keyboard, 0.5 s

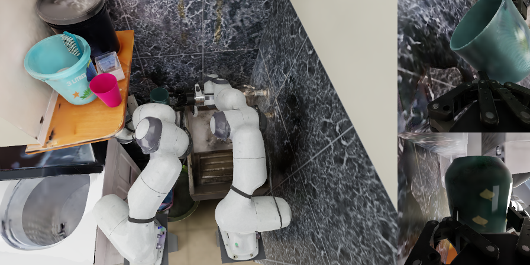R -200 1017 757, -100 3 -7, 6 -6 -100, 81. L -310 1006 756, 55 41 73, 30 72 -63, 1. Camera 1313, -1 88 47, 100 1 0

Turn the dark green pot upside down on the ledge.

R> k41 q1 l4 x1 L> d1 f1 s4 x1
